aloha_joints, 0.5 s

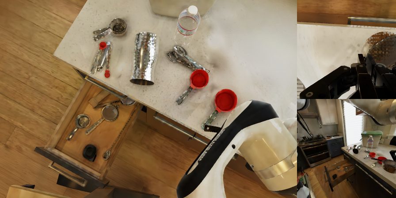R joints -53 27 10 -88 -4 114 -31, 487 -480 96, -1 2 -100, 21 98 1, 5. Camera 384 -175 884, 19 4 -98, 23 -97 1
[-0.931, 0.467, 0.180, -1.531, -0.061, 1.985, -0.544, 0.06]

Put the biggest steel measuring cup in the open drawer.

[-0.906, 0.033, 0.182, -2.285, 0.016, 2.332, -0.074, 0.00]
